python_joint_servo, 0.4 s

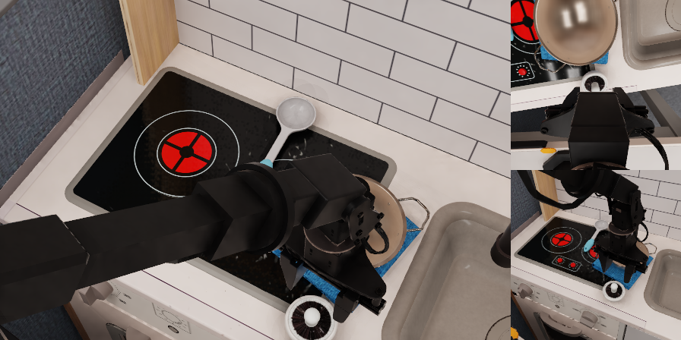R joints -15 3 34 2 54 -12, 254 -66 71, -2 -3 -100, -5 -100 3, 38. Camera 38 -153 595, 45 31 -84, 57 -82 0
arm.servo_j([-0.259, 0.050, 0.586, 0.042, 0.950, -0.213])
arm.gripper.move(0.038)

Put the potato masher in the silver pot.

arm.servo_j([-0.299, 0.059, 0.640, 0.084, 0.886, -0.267])
